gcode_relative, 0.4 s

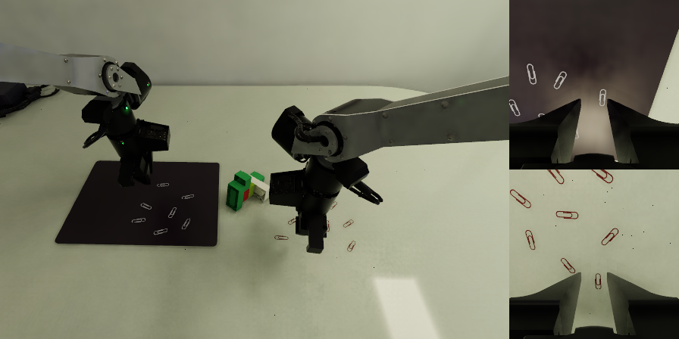R 283 -91 54, 8 5 -100, -99 10 -7, 29. L 402 241 59, 8 -1 -100, 99 13 8, 30. Camera 29 3 469, 69 0 -72, 1 -100 1

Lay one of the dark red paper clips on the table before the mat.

T1 G91 G1 X1.3 Y5.3 Z-5.8 A-2.2 B3.4 C3.9 S28.6
T2 G91 G1 X4.7 Y-2.2 Z-5.1 A0.5 B3.8 C-3.6 S28.1
